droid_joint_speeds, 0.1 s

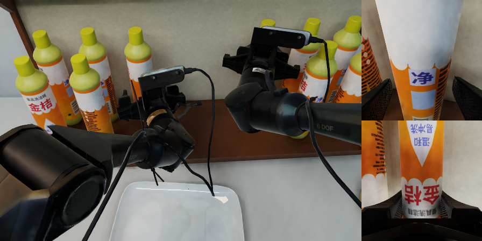R joints 31 127 -89 74 -53 -55, 565 -141 186, 94 -31 -16, 31 95 0, 46. L joints -35 134 -86 -72 -56 43, 543 117 100, 92 32 -22, 33 -94 -1, 77. Camera 22 32 550, 69 0 -72, -1 -100 -1

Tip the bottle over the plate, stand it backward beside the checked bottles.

[0.00, -0.01, -0.04, 0.00, -0.04, 0.01, 0.27, 0.02, -0.01, 0.03, 0.08, 0.02, -0.06, 0.64]
